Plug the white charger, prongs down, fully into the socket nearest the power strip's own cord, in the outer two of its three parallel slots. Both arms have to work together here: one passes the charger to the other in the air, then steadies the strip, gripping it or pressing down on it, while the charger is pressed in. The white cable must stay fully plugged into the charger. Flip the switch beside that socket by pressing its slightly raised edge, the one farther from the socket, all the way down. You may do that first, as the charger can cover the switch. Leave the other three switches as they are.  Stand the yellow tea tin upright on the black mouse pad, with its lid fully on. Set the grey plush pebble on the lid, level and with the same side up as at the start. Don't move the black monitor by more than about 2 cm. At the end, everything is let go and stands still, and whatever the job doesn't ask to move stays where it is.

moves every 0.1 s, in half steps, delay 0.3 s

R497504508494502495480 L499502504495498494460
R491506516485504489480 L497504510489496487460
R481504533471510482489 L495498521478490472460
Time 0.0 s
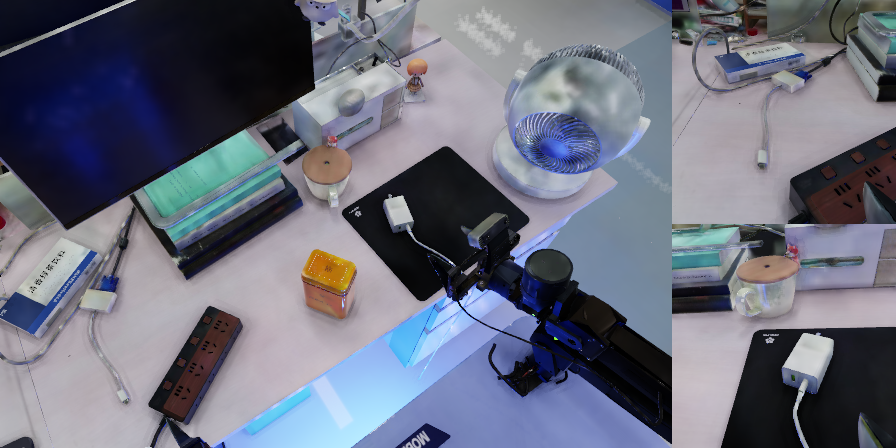C559 R554688354434527570574507567088 L433682267439522576578499563087

R475502549462514478500 L491496530472486460460
R468508561451518472500 L490500537465480450460
R467516563445520468500 L493512537458478442474
R468524561440520464500 L493516537454478437494
R472528559436520462500 L495518534452478436500
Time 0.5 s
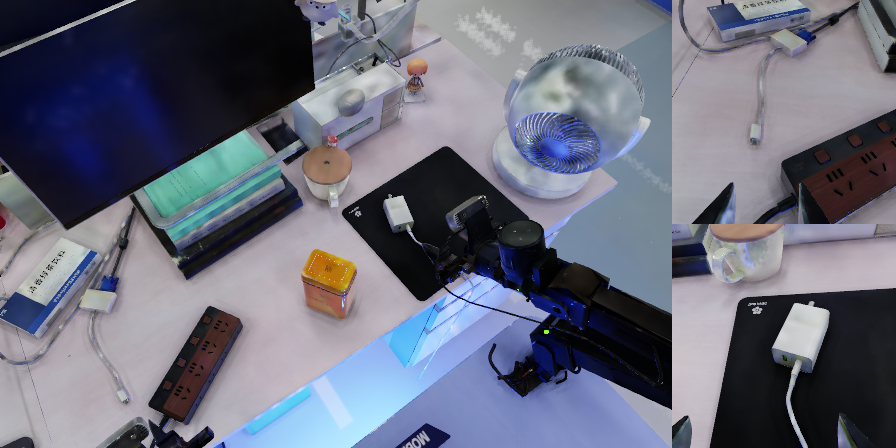C559 R551691359445553564579508561069 L433684272443548566574495567016

R475528551440520464500 L501520533452480436500
R480528542441518465500 L505518531452480436500
R484526533447516467500 L509518526451480435500
R486522529451516469500 L509516521451482435500
R490516520457514474500 L512514514454484440500
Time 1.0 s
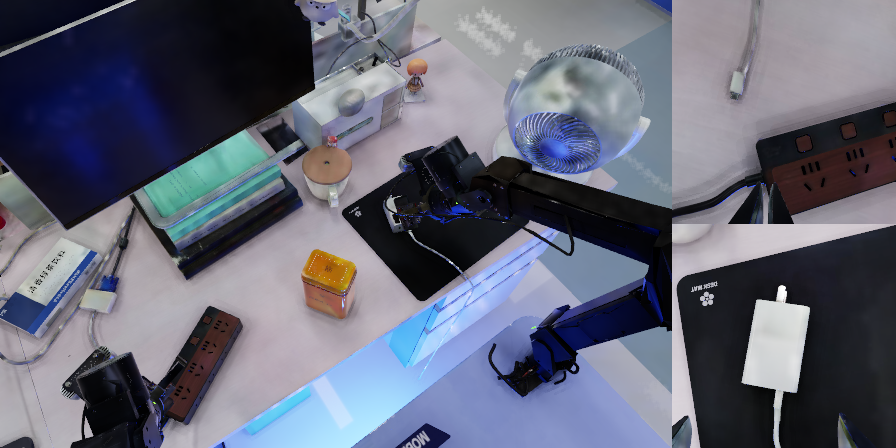C559 R544695374475589538590507544069 L430688282469590532558491581000

R494512515464512479500 L514512508458484445500
R497508508470508483500 L515508503464486454500
R498508506473508486500 L513508502468488459500
R501504498481506489500 L510522503479494475500
R504502495486504492500 L509538504489498487500
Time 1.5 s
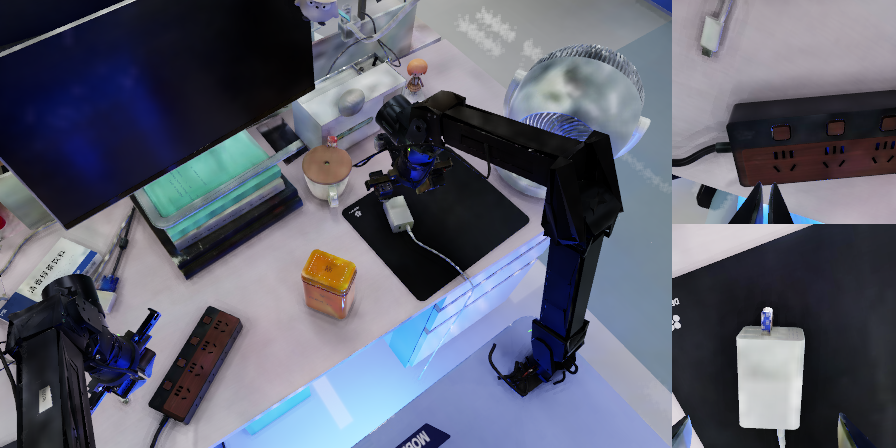C559 R539698382497600509594500533069 L430693289510599498543497590000

R505498494491502496500 L508536503496500495500
R505498494494502498500 L506530502
R505500494 L507514497
R502498494 L507504497
R502498494 L508498496
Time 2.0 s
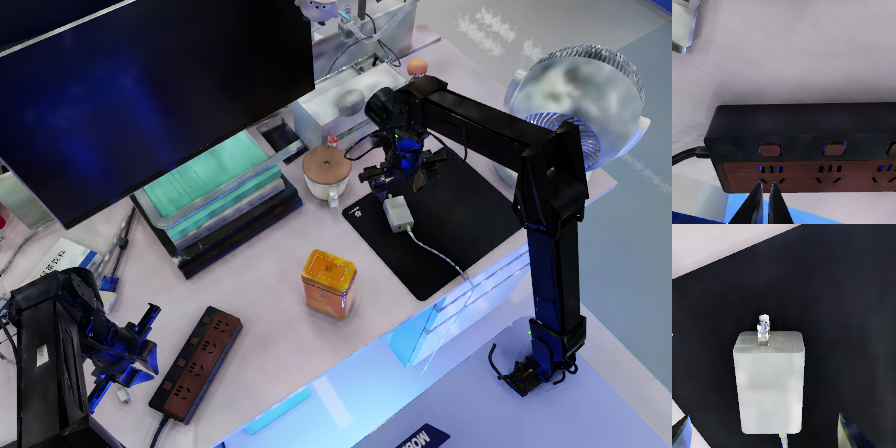C559 R538699384503600499595497531069 L431700291523596488540502592000

R503498492 L508498496
R503498492 L508498496
R503498492 L506498495
R503498492 L506498495
R503498492 L506498495
R503498492 L508498496
R503498492 L508498496
R503498492 L506498495
R502498494 L506498495
L506498495
L506498495
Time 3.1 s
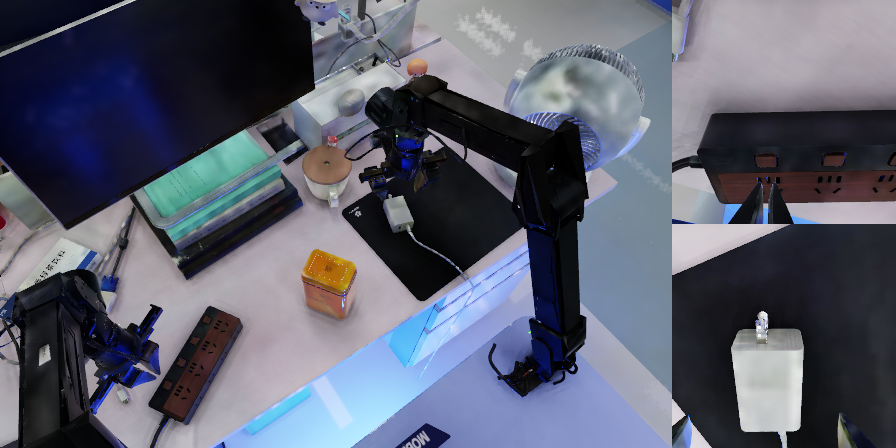C559 R539699383503600499595497530069 L431701291523597488540501592000

L506498495
L505498496
L504500498
hold
hold
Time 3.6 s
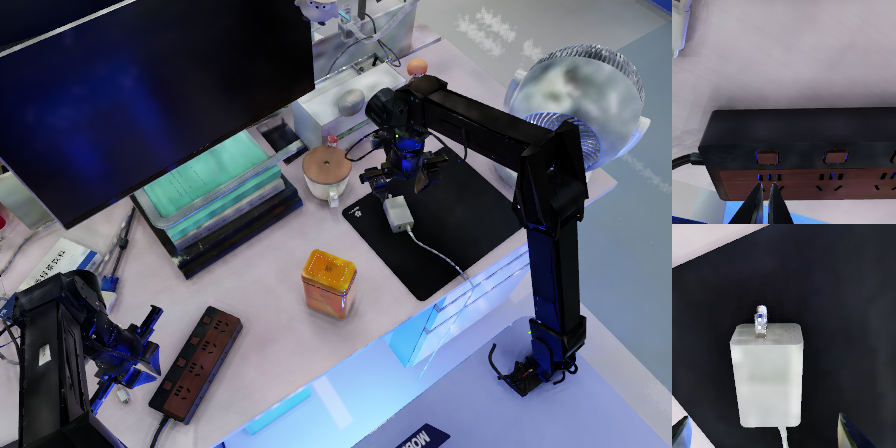C559 R539699382504600498595497530069 L431701291524596488540502592000

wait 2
R499518502502500501500 L505514496500498503500
R499536504504502501500 L509528494504498505500
R499548504506502502500 L507530497505498506500
R497548508508502503500 L499522502507500507500
R497544508506500502500 L495516504505500506500
R497538508 L495514504
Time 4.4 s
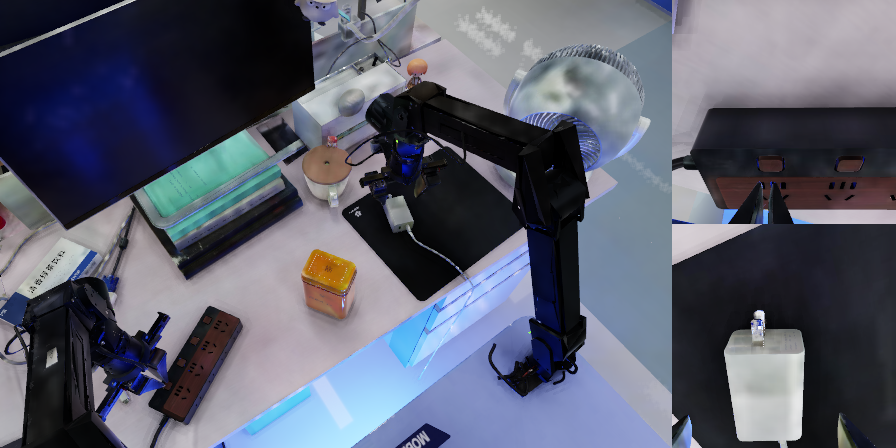C559 R539703382503600498596498529069 L434705289525596487539502592000

R498532506 L495512504
R499532504 L495518504
R500522503 L495516504
R502512501 L494516505
R502508501 L495516504
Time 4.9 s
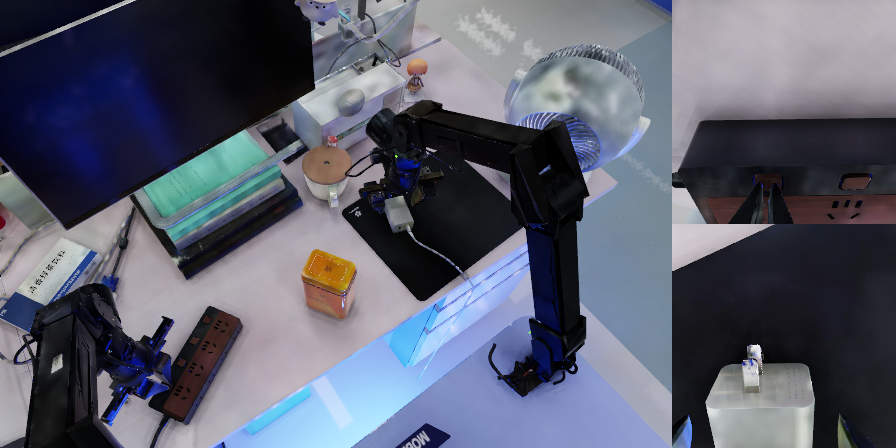C559 R538711383501600500596499529069 L434708289523597490539501592000

R502506501 L495514504
R502506501 L495514504
R502506501 L495514504
R503508500 L495514504
R503508500 L495514504
R502506501 L495514504
R502506501 L495514504
R502506501 L495514504
R502506501 L495514504
R502506501 L495514504
R502506501 L493502503
R502506501 L493490503
R502506501 L493486503
L494482501
L496488499
L496492499
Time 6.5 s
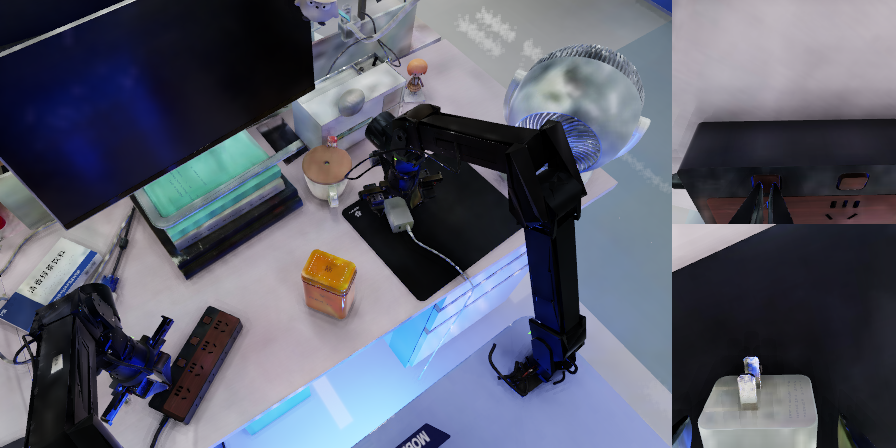C559 R538713383501600500596498529068 L434707289523597490539500592000

L496494499
L496496499
L494496501
L494496501
L494496501
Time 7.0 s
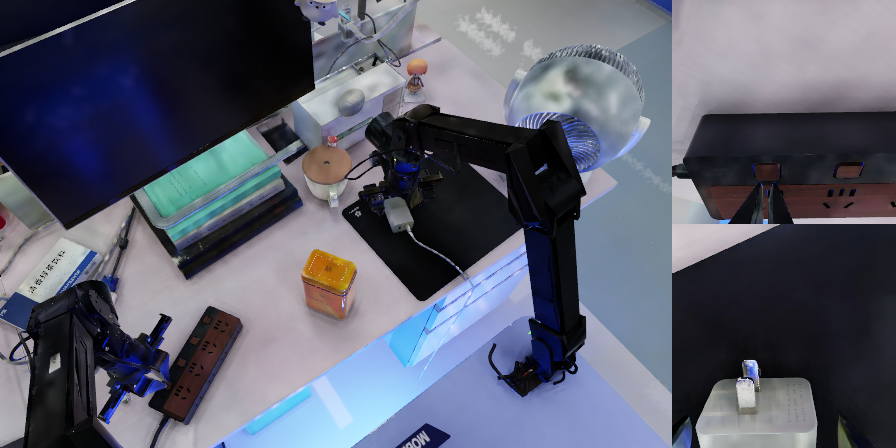C559 R538713383502600501596498529068 L434706289523597490539501592000

L496496499
L496496499
L496498499
L496498499
L496498499
L496498499
L494504501
L492514501
L494518501
L496520499
L497520500
L497520500
L499514502
L499514502
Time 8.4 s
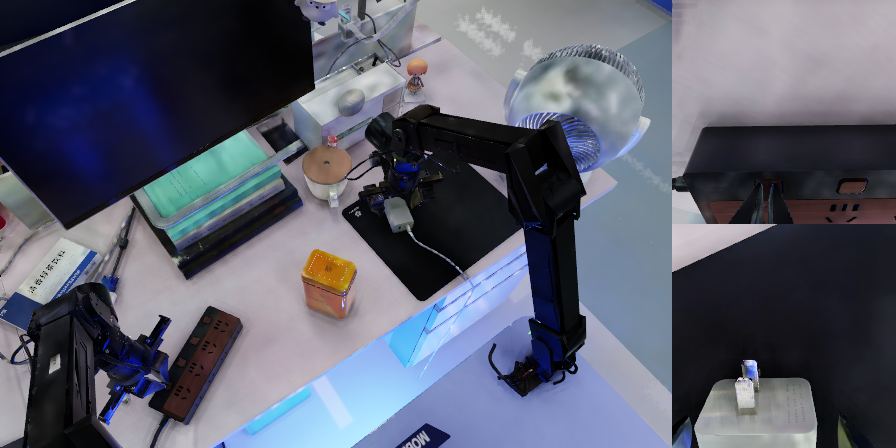C559 R539713383502600501596498529068 L433708289522597490539500592000

L498514499
L498514499
L497514500
L499514502
L500514500
L498514499
L497514500
L497514500
L500514500
L497514500
L497514500
R500500500500500500460 L500492500497500500540
R500500500500500500460 L498470499497500500540
R500500500500500500460 L509442504502502497540
R500500500500500500460 L521422505506502495531
R500500500500500500460 L549408513522504486518
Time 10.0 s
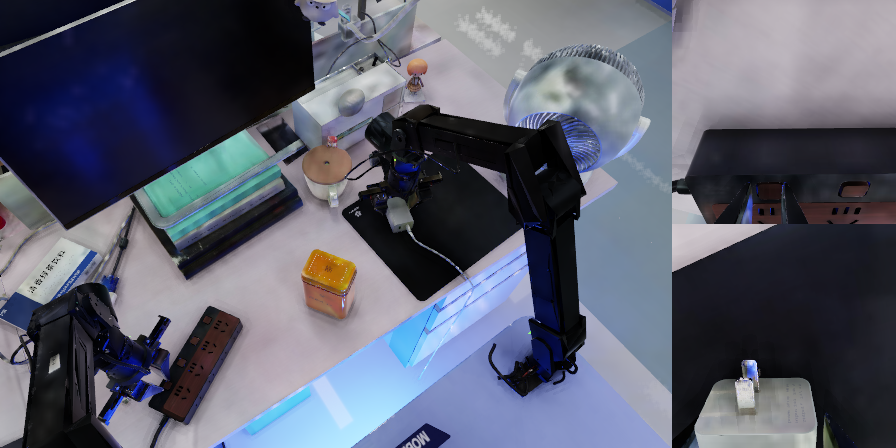C559 R538713383502600501596498529049 L432707289522597490539501592020

R500500500500500500460 L570404519532506479507
R501476498 L583404525539508474500
R501454498 L587406526540508472500
R498428486499504502490 L586406527541508473500
R494410474496506505490 L585406526541506473500
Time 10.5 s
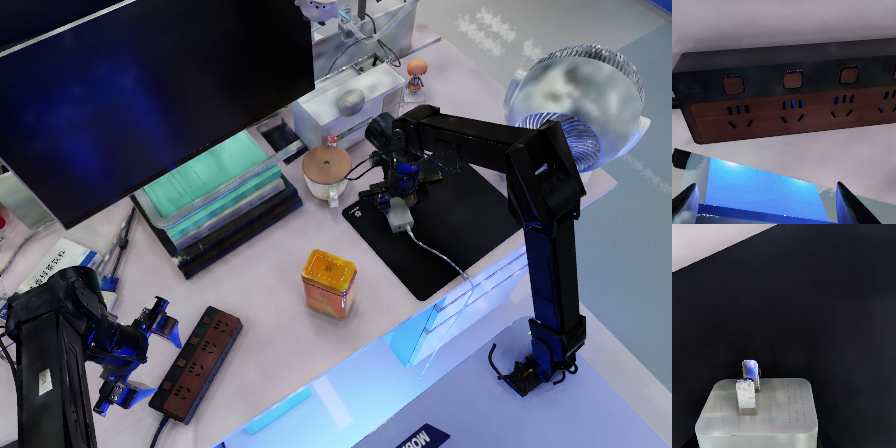C559 R539713383502600500596498529043 L441688292528596504540485590061

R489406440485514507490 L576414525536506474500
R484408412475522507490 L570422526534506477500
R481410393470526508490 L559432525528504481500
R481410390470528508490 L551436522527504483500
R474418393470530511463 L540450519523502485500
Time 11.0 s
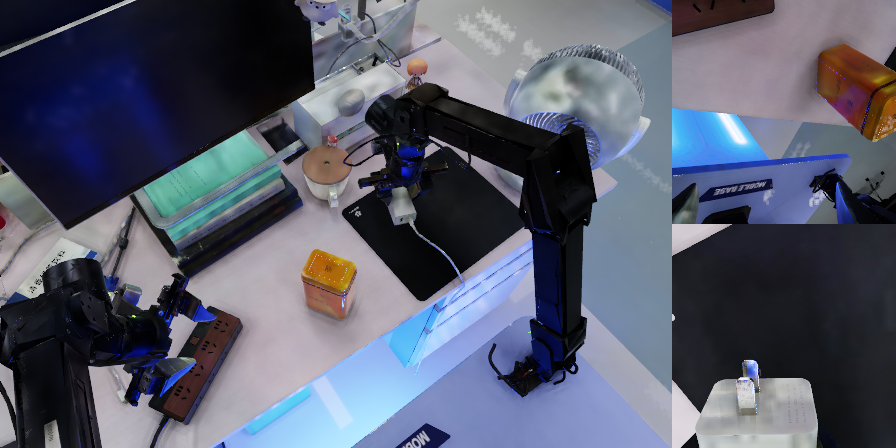C559 R537697377501600496597500524043 L459669298546584529539452579061

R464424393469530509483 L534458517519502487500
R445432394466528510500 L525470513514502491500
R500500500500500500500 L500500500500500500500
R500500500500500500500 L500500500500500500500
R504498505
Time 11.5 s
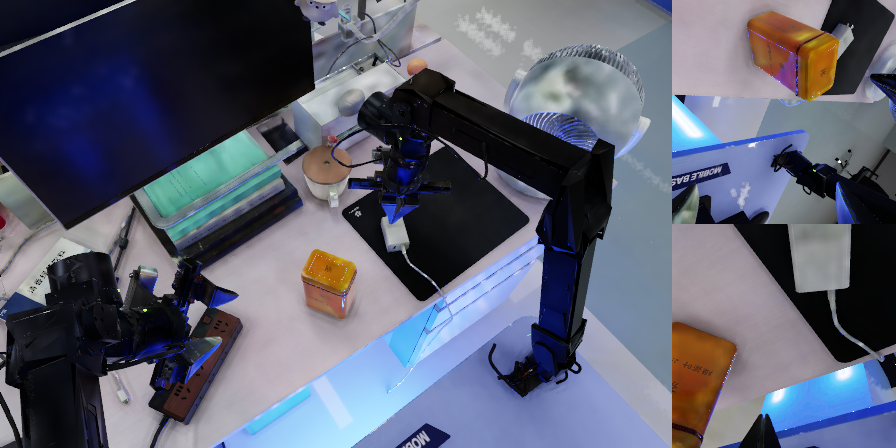C559 R529679353492596475599509503000 L469658302554573541534436569061

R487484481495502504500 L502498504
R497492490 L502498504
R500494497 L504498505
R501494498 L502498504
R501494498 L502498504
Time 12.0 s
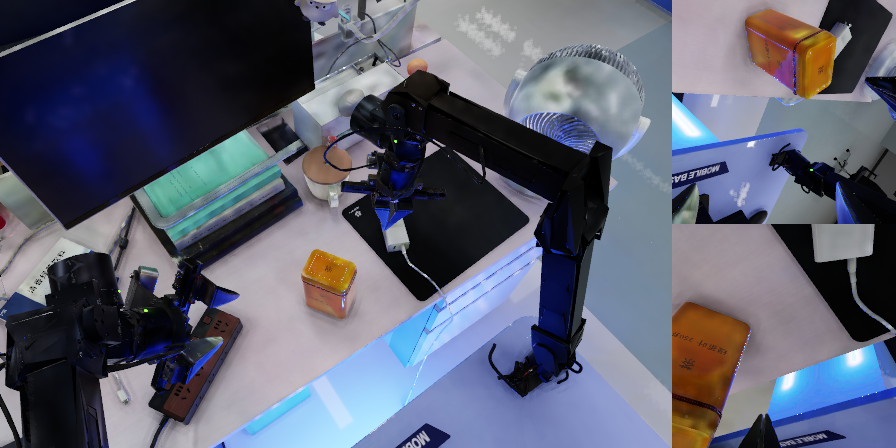C559 R528678350491596474600510502000 L469658302554574541534436569061

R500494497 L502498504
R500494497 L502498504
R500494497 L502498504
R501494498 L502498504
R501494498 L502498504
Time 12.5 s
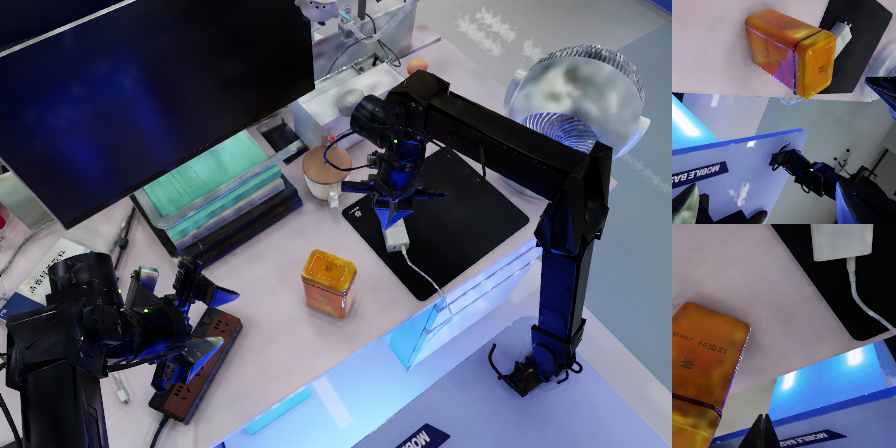C559 R528678350491596474600510502000 L469658302554574541534436569061

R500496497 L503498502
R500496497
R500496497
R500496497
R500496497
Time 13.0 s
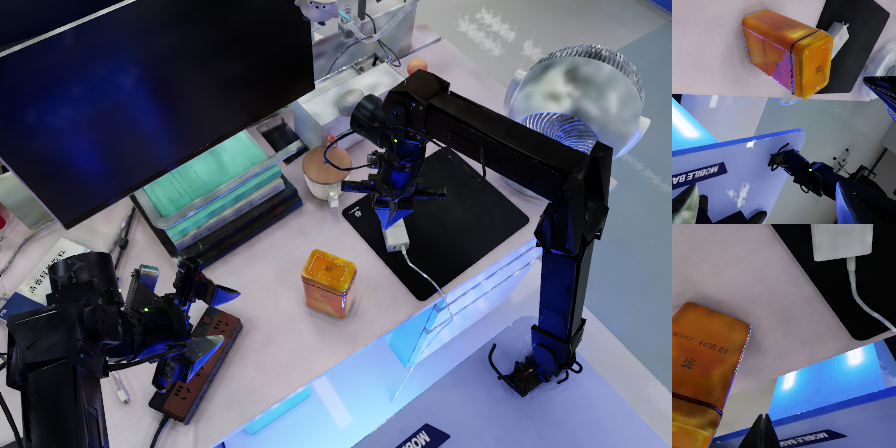C559 R528678350491596474600510502000 L469657303554573542534436569061

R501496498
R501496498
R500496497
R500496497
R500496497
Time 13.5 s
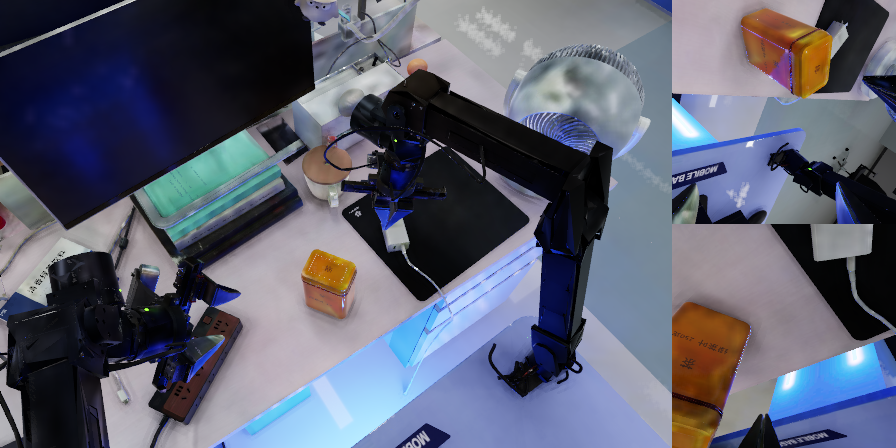C559 R528678350491596474600510502000 L470657303554573542534435568061

R500496497
R500496497
R501496498
hold
hold
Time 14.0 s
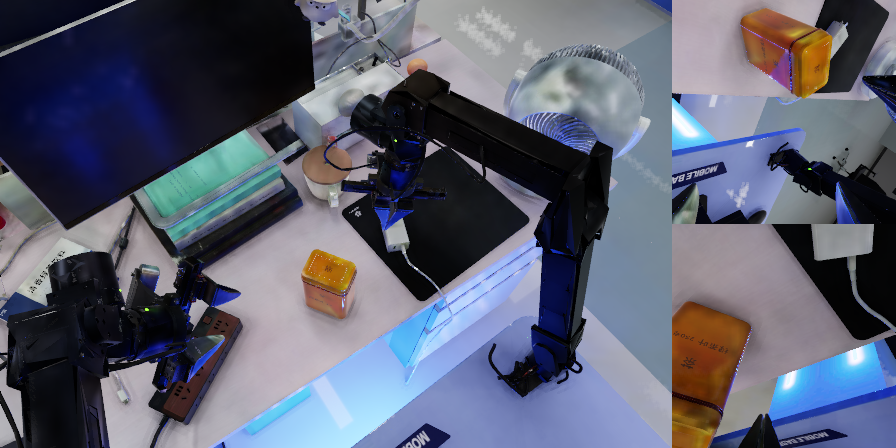C559 R528678350491596473600510502000 L470657303554573542534435568061

hold
hold
hold
hold
hold
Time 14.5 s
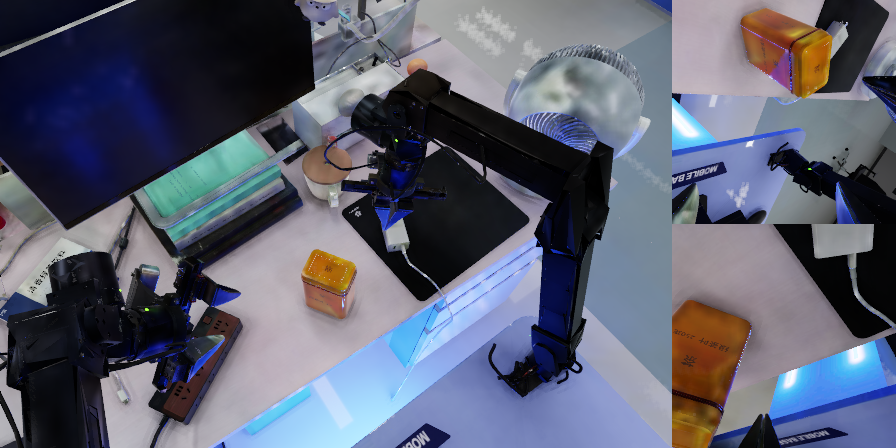C559 R528677350491596473599510501000 L470657303554573542534435568061

hold
hold
hold
hold
hold
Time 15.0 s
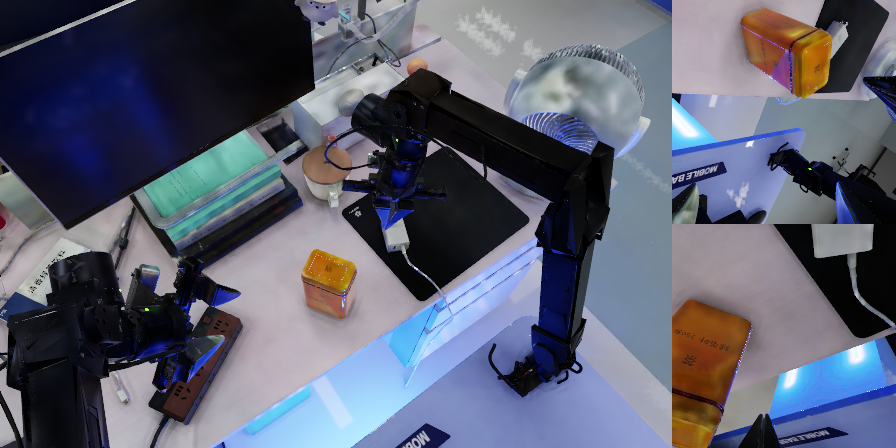C559 R528677350491596473599510501000 L470657303554573542534435568061

hold
hold
hold
hold
hold
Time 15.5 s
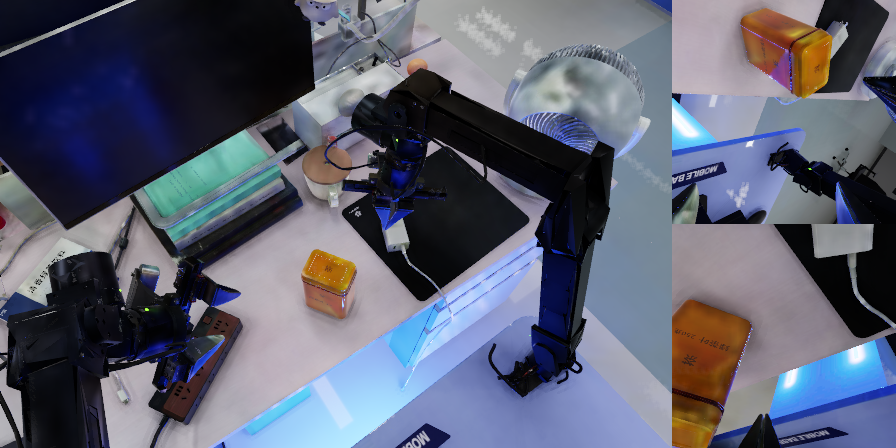C559 R528677350491596473599510501000 L470657303554573542534435568061

hold
hold
hold
hold
hold
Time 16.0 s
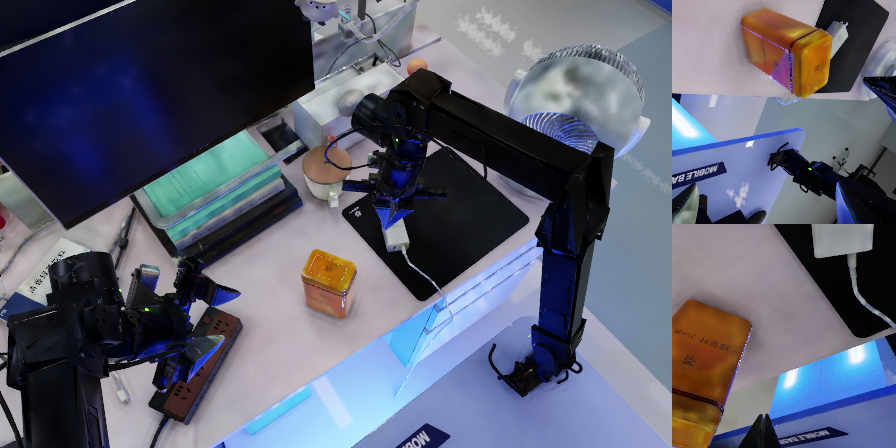C559 R528677350491596473599510501000 L470657303554573542534435568061

hold
hold
hold
hold
hold
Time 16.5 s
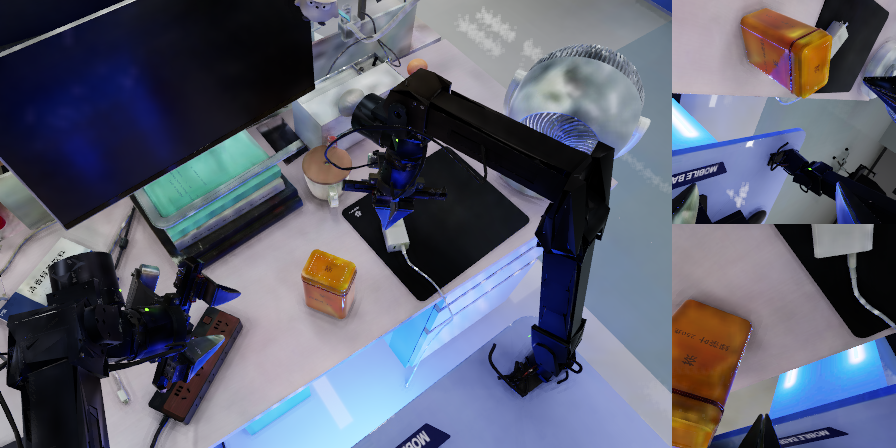C559 R528677350491596473599510501000 L470657303554573542534435568061

hold
hold
hold
hold
hold
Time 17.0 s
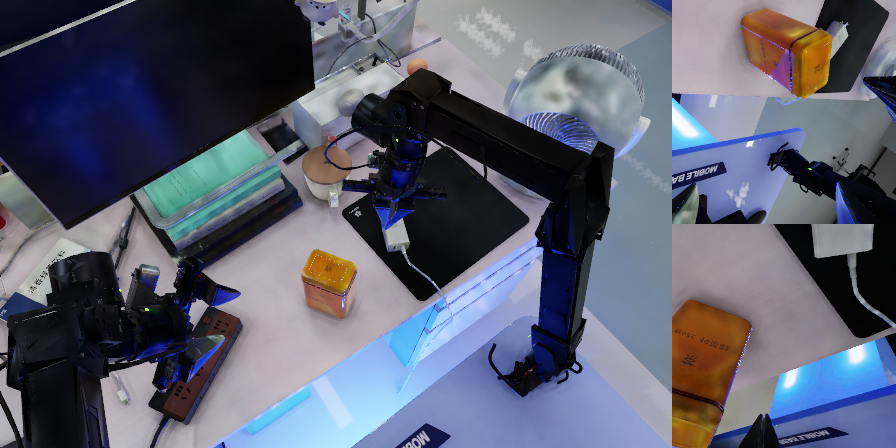C559 R528677350491596473599510501000 L470657303554573542534435568061

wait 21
R504516515506496499540
R511530530511492495540
R522554555520488492540
R526570570525484489537
R525572575525484489524
R520566568524484490511
R517554554520486492500
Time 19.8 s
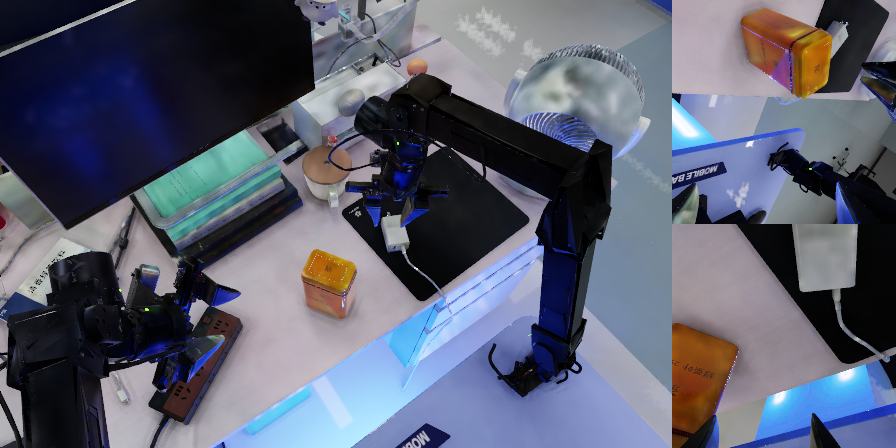C559 R531683356494598479600507506050 L470657303554573542534435568061

R513546547519488494500
R510532534514492495500
R507526527511494495500
R506516516506496495500
R503510510
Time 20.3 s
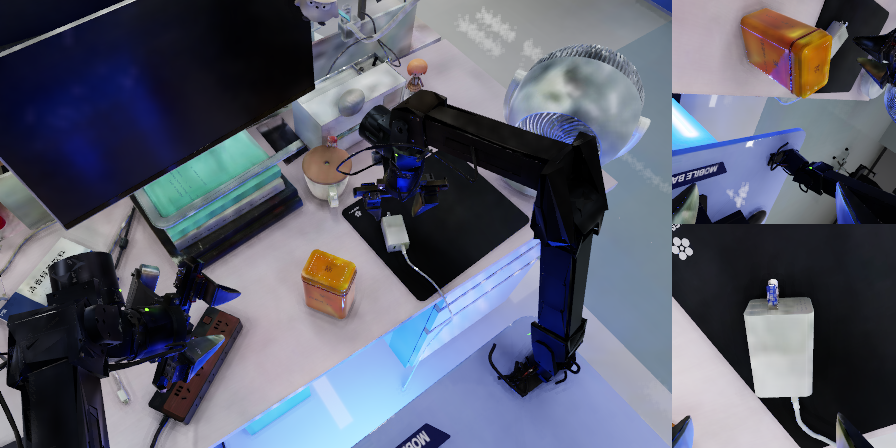C559 R535696368501600494599500516067 L470657303554573542534435568061

R501508506
R501506506
R501506506
R501504506
R499504504
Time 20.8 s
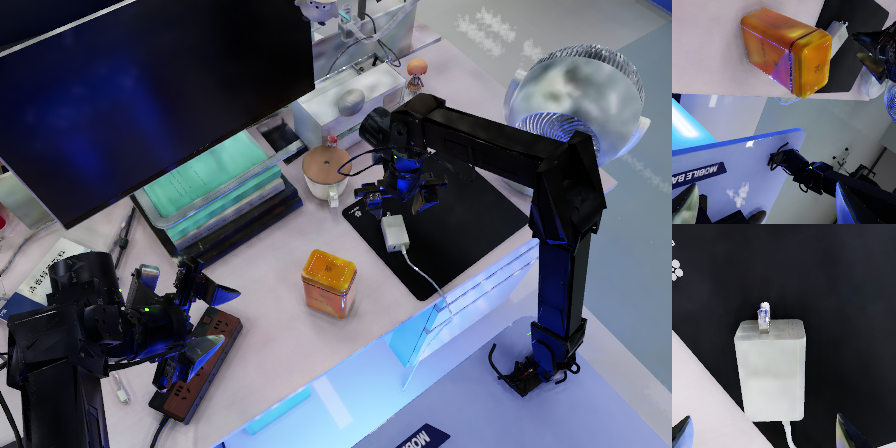C559 R536698370502600497598498518067 L470657303554573542534435568061

R500504503
R502504504
R502506504
R502506504
R502506504
R502506504
R501524506503498500500
R501540506504498501500
R498550506506498502500
R497550508506500502500
R497546508
R498542506
R496532505
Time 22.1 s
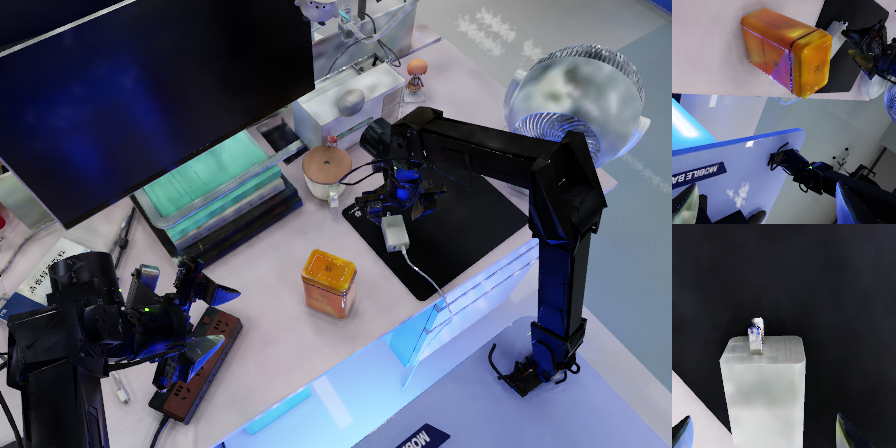C559 R537705371502600499598498519067 L470657303554573542534435568061

R498526503
R499516504
R500508503
hold
hold
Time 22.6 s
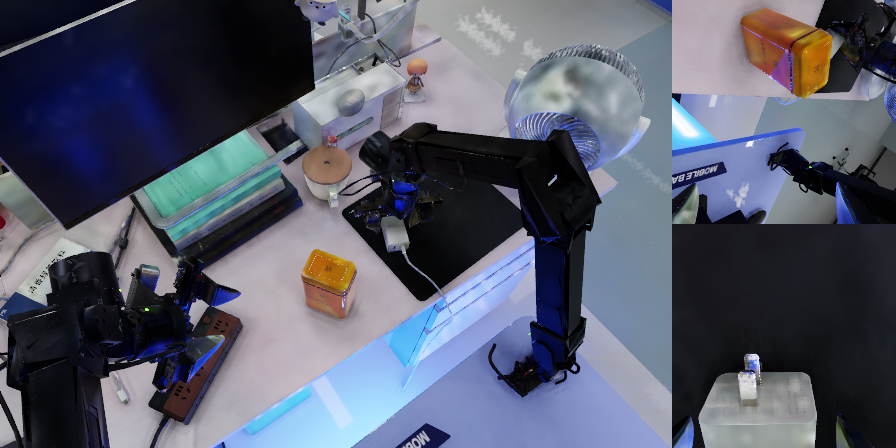C559 R536713371501600500598499519067 L470657303554573542534435568061

hold
R502502501501500498460 L504494505504500498500
R500502500501500498460 L510486510506502495500
R500502500500500500460 L510488507506502495500
R502502501500500500460 L505492504
R500502500500500500460
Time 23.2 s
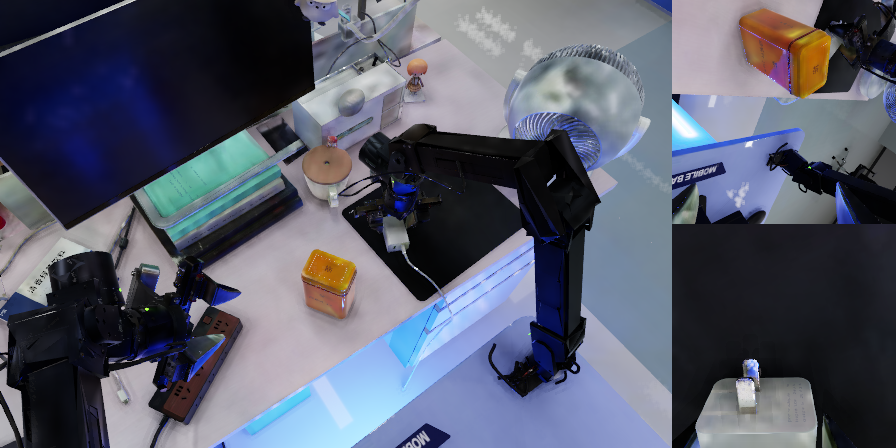C559 R536713372502600500598498519048 L470657303555572542534435568061

R500502500500500500460
R500478500
R501456498
R498426486499504502490
R495406477496506505490
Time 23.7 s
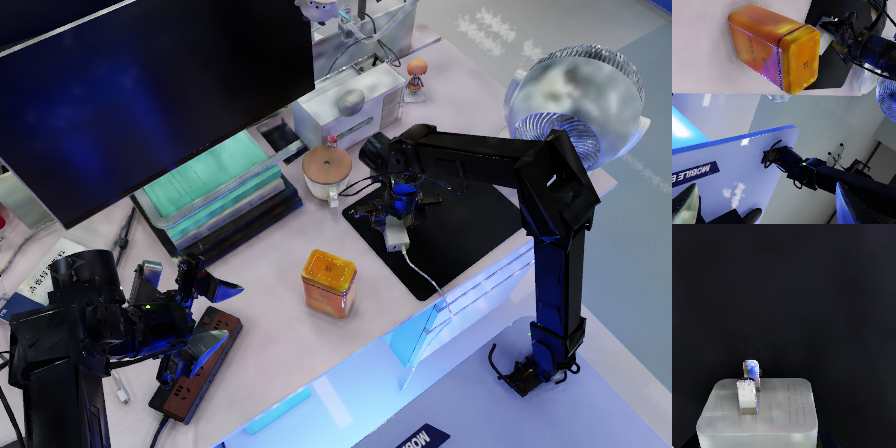C559 R537713372502600500598498519043 L471656304556570543533433566061

R490396449484514508490
R486394423471520509490
R477394405466524510490
R472396399463526510490
R456410397460526511490
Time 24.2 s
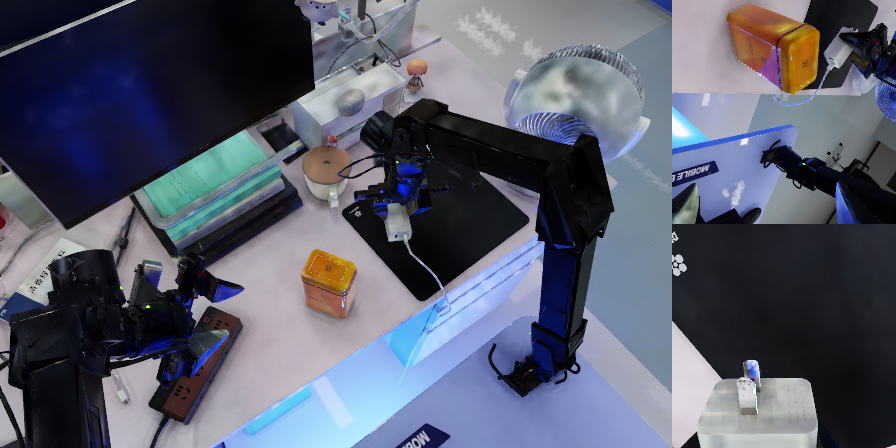C559 R535695367499600496599501514043 L471656304557570543533433566061

R442422396459528510490
R423442395459528510490
R413456395457526508490
R405464399455526507490
R402466400454528506490
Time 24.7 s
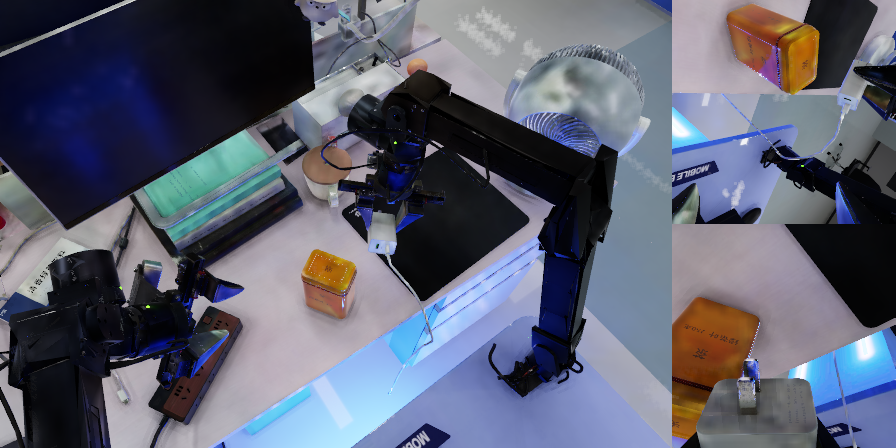C559 R524674346488595472599510494043 L471656304557570543533433566061

R407474406455526505490
R408478412458524504490
R417484428462522502490
R423488435464518502490
R440488447470516501490
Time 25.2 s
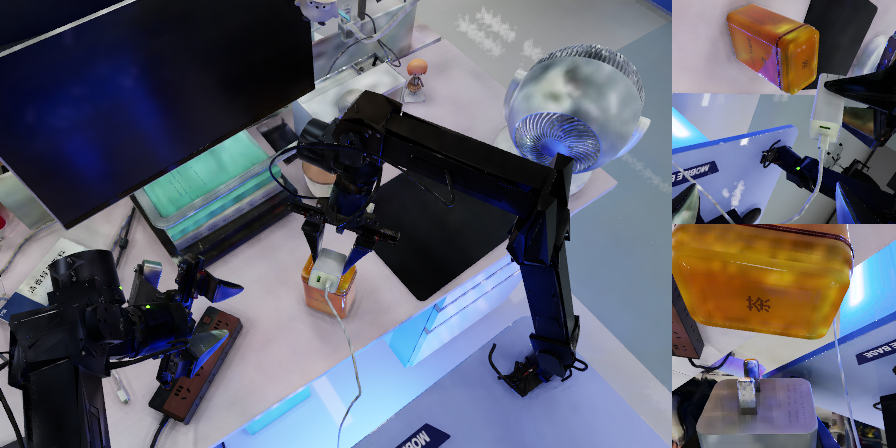C559 R502668324478583449596509473043 L471656304557570543533433566061

R448488453473514500490
R461484465478510499490
R469484471481506499490
R485484479486504499490
R494484484489502502490
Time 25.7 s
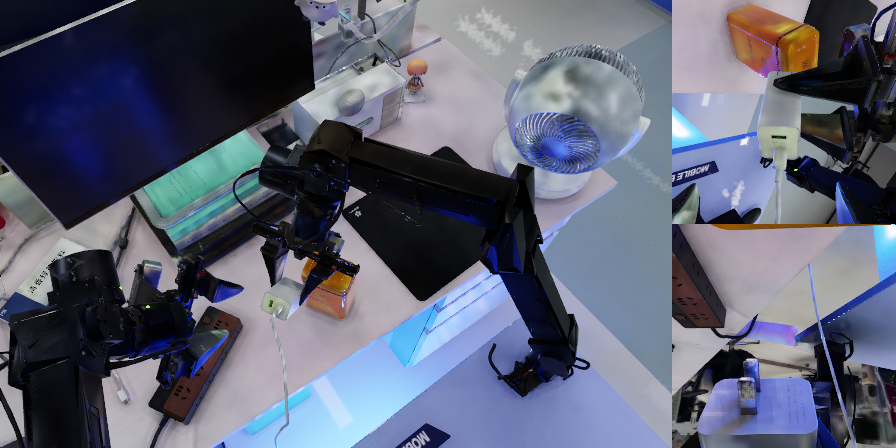C559 R487669313472573438592500460043 L471656304557570543533433566061

R497484488490500503490
R497484488492498504490
R498482489492498504490
R498484489490498503490
R499486487490500503490
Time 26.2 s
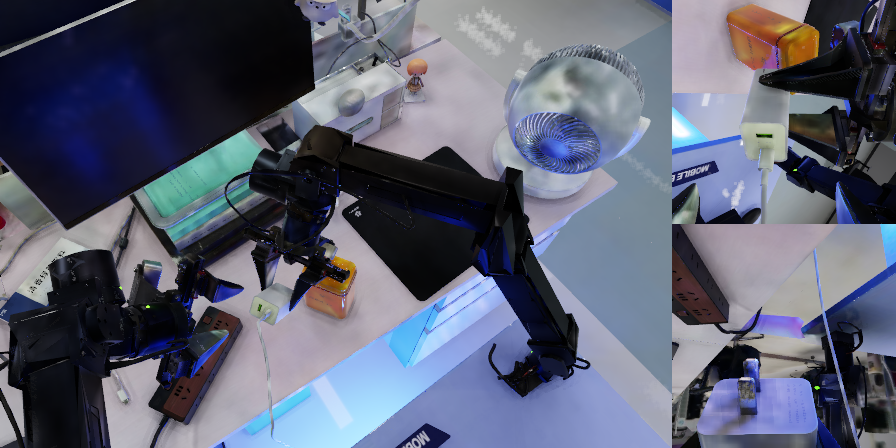C559 R485669311472572436590497457043 L471656304557570543533433566061

R498486489492500504490
R498484489492498504490
R497480490494498505490
R498480489492500504490
R498484489492500504490
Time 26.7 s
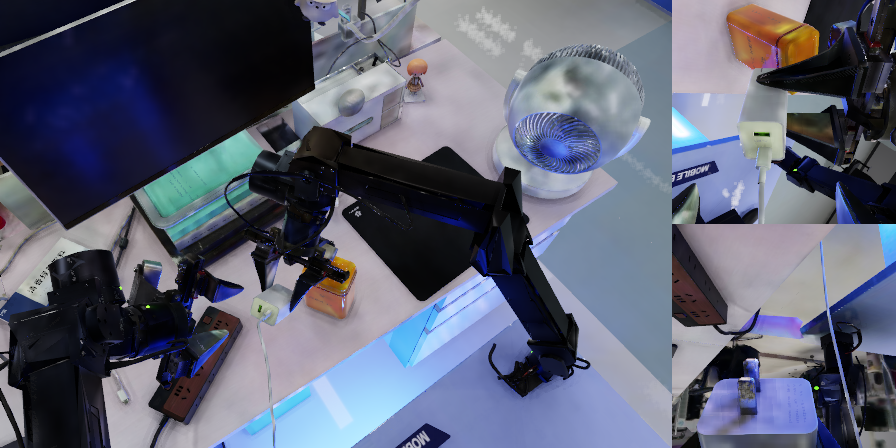C559 R485669311473572436590496457043 L471656304557570543533433566061

R498484489492498504490
R498482489492498504490
R498482489492498504490
R498486489492500504490
R498486489492500504490
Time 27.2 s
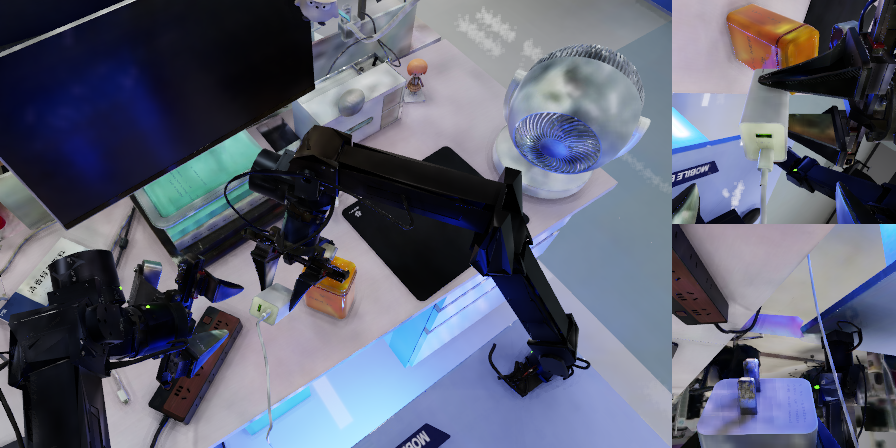C559 R485669311472572436590497457043 L471656304557570543533433566061

R498484489492498504490
R498480489494498505490
R498482489494500505490
R498484489492500504490
R498482489492498504490
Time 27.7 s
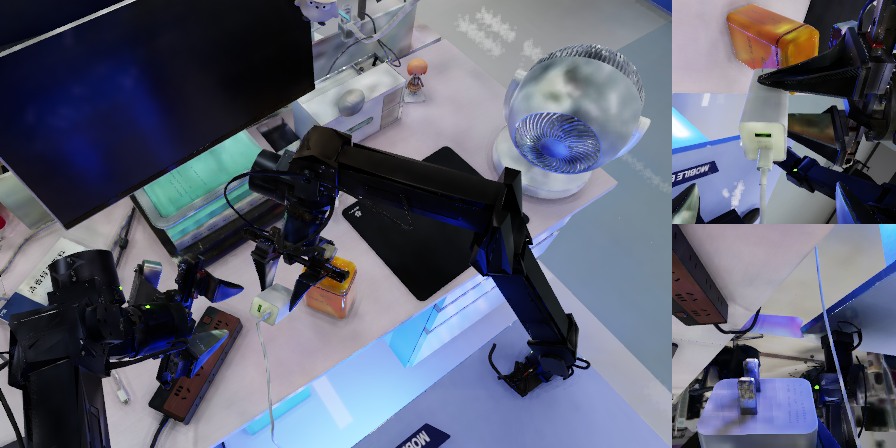C559 R485669311473572436590496457043 L471656304557570543533433566061

R498480489494498505490
R498480489494498505490
R498484489492500504490
R498484489492500504490
R498484489492498504490
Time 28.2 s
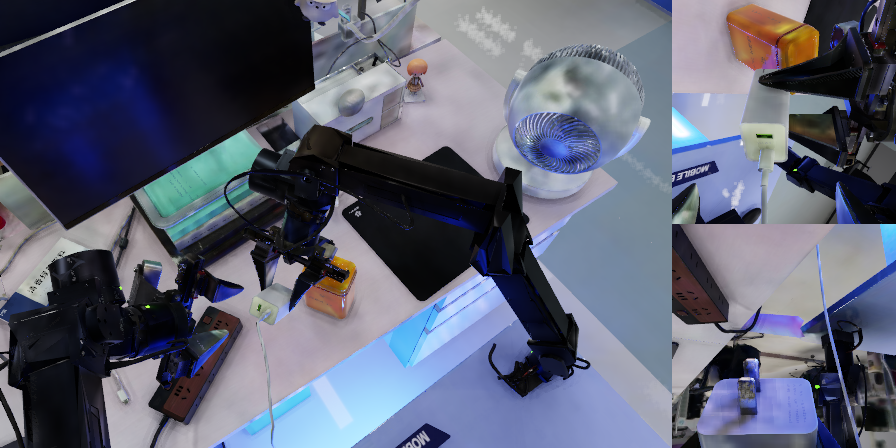C559 R485669311472572436590497457043 L471656304557570543533433566061

R498482489492498504490
R498482489492498504490
R498484489492500504490
R498484489492500504490 L511518508503500500500
R498484489492498504490 L521534515506500499500
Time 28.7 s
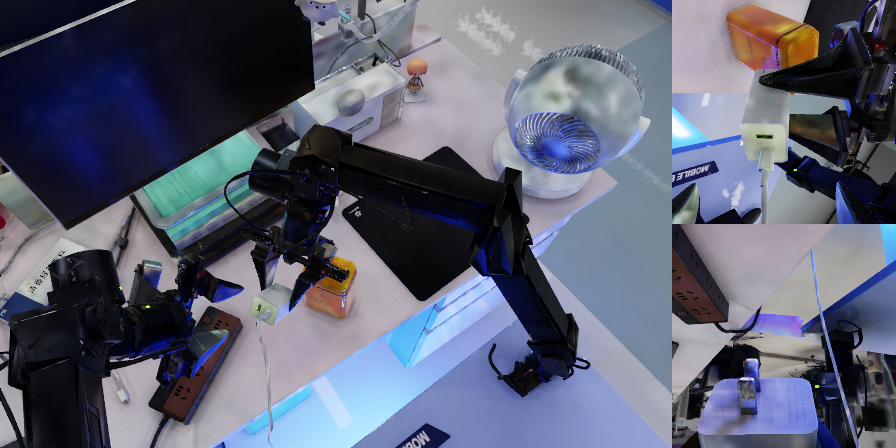C559 R485668311472572436590497457043 L471656304557570543533433566061

R498482489494498505490 L532548523507500497500
R498482489492498504490 L533550529510498497500
R498484489492500504490 L532542531507498497500
R498484489492500504490 L528532530
R498484489492498504490 L520526524
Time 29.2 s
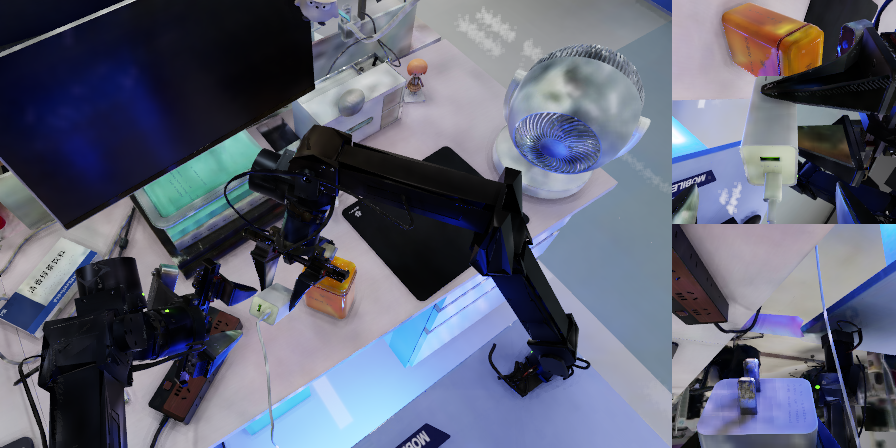C559 R485669311472572436590496457043 L475663306557568545532430564061

R498480489494498505490 L513526519
R498482489494498505490 L503518512
R498484489492500504490 L501512506
R498484489492500504490 L496510502
R498482489492498504490 L497510500
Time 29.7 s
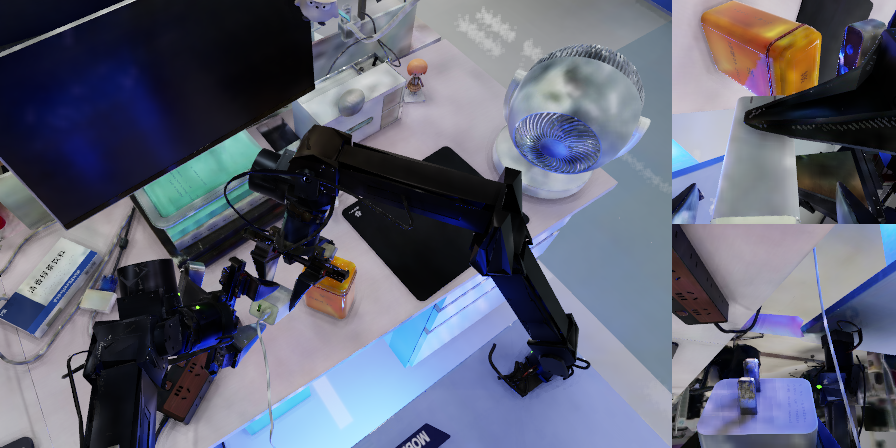C559 R485669311472572436590496457043 L481668312559566547531428562061

R498482489494498505490 L497510500
R498482489494498505490 L497510500
R498484489492500504490 L497510500
R498484489492500504490 L497508500
R498484489492498504490 L499506502
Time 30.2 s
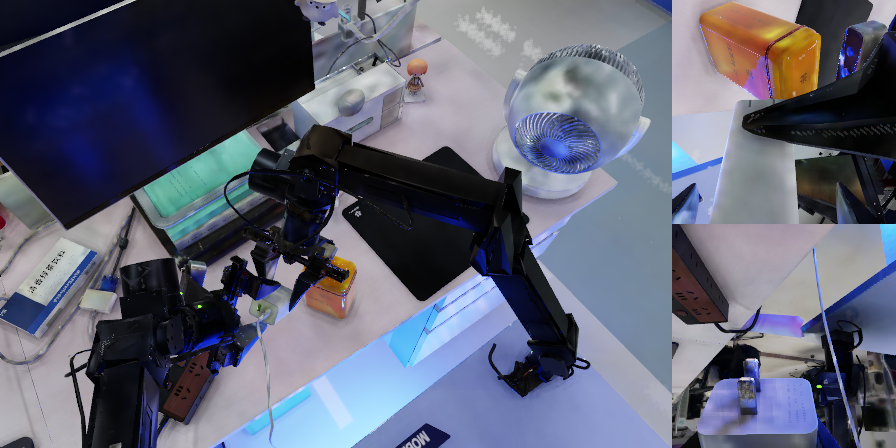C559 R485669311472572436590496457043 L482669312559566548531428562061

R498480489494498505490 L499504502
R498482489494498505490
R498484489492498504490
R498484489492500504490
R498482489492500504490
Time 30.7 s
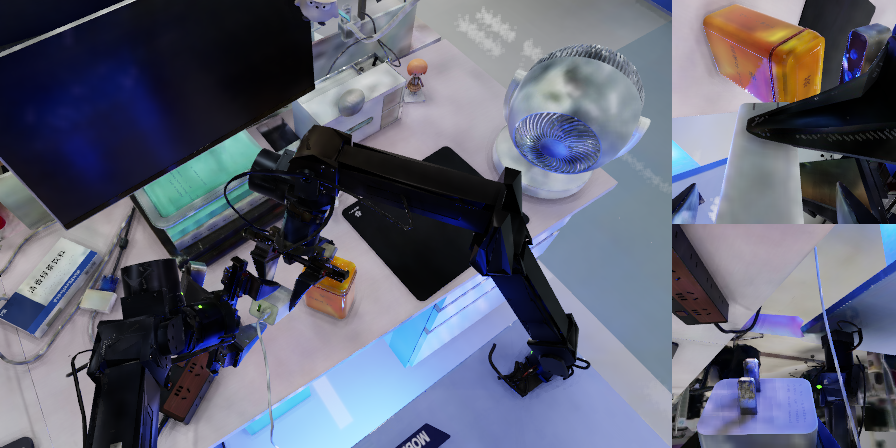C559 R485669311472572436590496457043 L481669312558566547531428563061

R498484489492498504490
R498482489494498505490
R498482489494498505490
R498484489492500504490
R498482489492500504490
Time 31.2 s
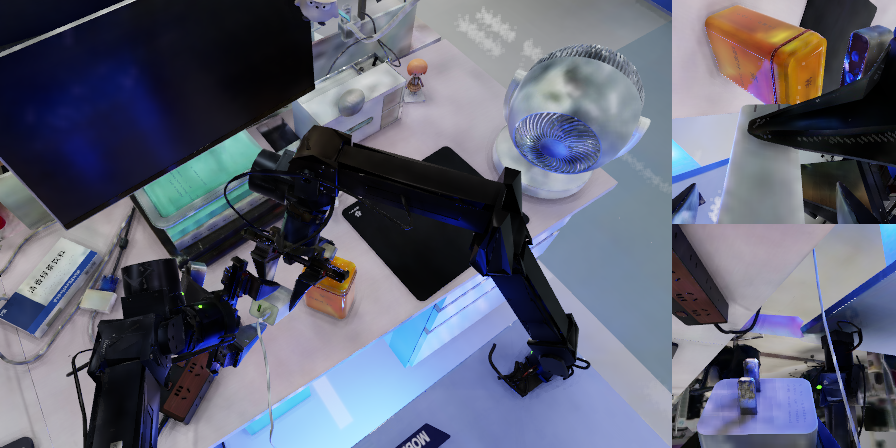C559 R485669311473572436590496457043 L481670312558567547531429563061

R498482489494498505490
R498480489494498505490
R498482489494498505490
R498482489492498504490 L500500500502500501460
R498482489492500504490 L500500500500500500460
R499484487492500504490 L500500500500500500460
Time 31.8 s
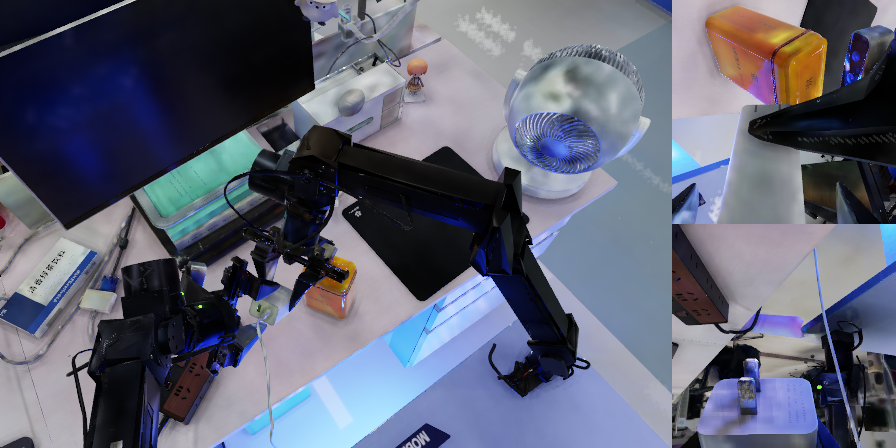C559 R484669311472572436590496457043 L481670312558567547531429563061

R500484490492498504490 L501502498499500502469
R500482490494500505490 L501500498500500500469
R500482490494500505490 L500500500500500500469
R499482492495500504490
R499482492495498504490
